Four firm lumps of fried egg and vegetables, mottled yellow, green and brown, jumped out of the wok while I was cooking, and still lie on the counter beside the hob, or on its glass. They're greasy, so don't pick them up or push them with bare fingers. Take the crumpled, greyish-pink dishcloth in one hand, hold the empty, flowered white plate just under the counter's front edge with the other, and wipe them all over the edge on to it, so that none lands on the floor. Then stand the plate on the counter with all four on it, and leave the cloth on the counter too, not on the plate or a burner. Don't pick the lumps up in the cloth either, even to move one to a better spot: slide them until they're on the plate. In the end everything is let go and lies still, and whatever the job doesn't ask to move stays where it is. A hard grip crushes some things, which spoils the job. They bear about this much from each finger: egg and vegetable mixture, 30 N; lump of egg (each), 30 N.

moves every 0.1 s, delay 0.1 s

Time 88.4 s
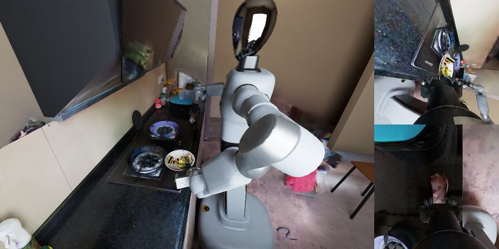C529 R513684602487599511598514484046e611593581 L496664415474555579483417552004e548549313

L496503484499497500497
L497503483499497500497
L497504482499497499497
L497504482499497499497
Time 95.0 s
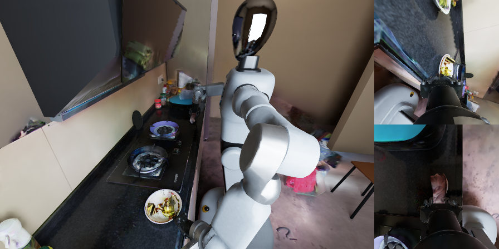C529 R513684602487599511598514484046e611593581 L484681359446556563463417543004e547551313

R500500500500500500533 L501501499500499500509
R500500500500500500529 L501500500500500500506
R500500500500500500510
hold
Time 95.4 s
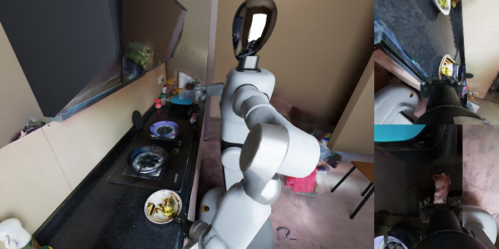C529 R513684602487599511598514484077e611593581 L484681358446556562463417543012e547551313

hold
hold
hold
R500498500 L502499499
R500495500 L503498497
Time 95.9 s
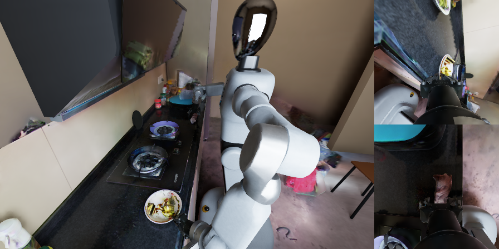C529 R513684602487599511598514484078e611593581 L484681358446556562463417543012e547551313

R501490499 L505495494
R501486499 L507493492
R500485498 L508492491
R500485498 L508492492
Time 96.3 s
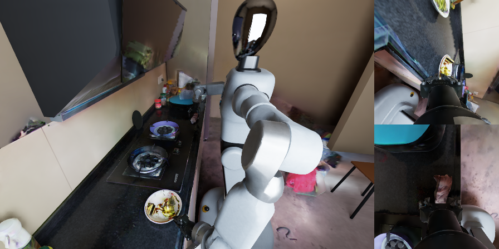C529 R514680602488599511598514484078e612592581 L486679356445556562464417543012e547549313

R500485498 L508492492
R501485498 L508493492
R501486498 L507491493
R501486498e503492502 L505489494
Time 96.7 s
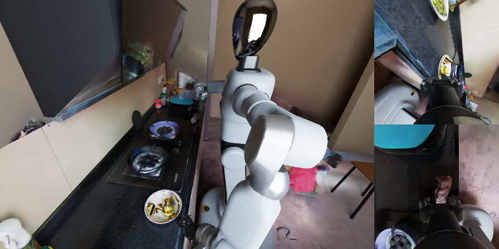C529 R514674601488599511598514484078e614591581 L489676353446556562464417542012e548545313

R501486498e502491503 L504488496
R501485499 L503487499
R500488499 L502489500
R500490499 L501492500
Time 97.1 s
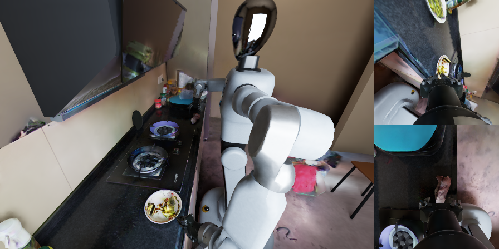C529 R515669600488599511598514484078e615589581 L491671351446556562463417543012e549541314

R500495499 L501496501
R499498499e500495502 L500498500
Re500495502
hold
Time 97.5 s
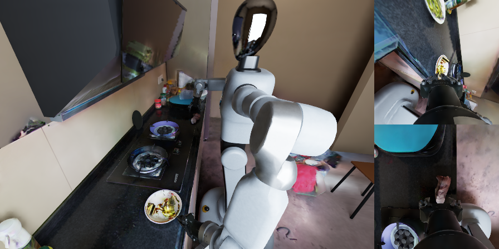C529 R515668600488599511598514484078e615588581 L491670351446556562463417543012e550540314

hold
hold
hold
hold
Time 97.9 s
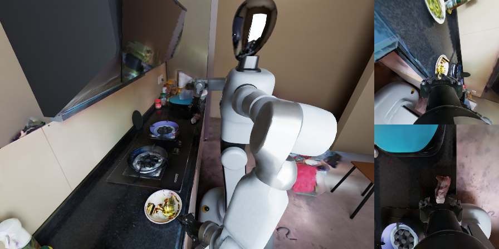C529 R515668600488599511598514484078e615588581 L491670351446556562463417543012e550540314

hold
hold
hold
hold
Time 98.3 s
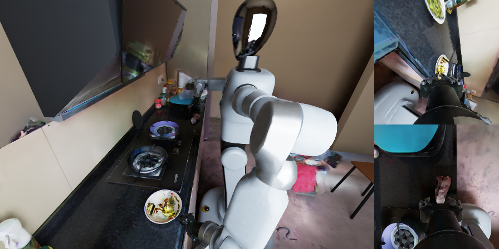C529 R515667600487599511598514484078e615588581 L491670351446556562463417543012e550539314

hold
hold
hold
hold
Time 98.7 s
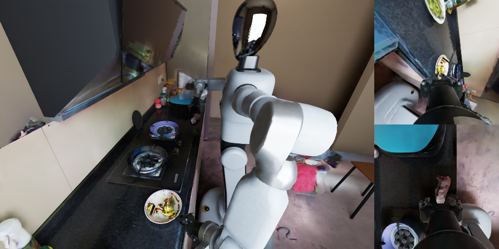C529 R515667600487599511598514484078e615588581 L491670351446556562463417543012e550539314

done
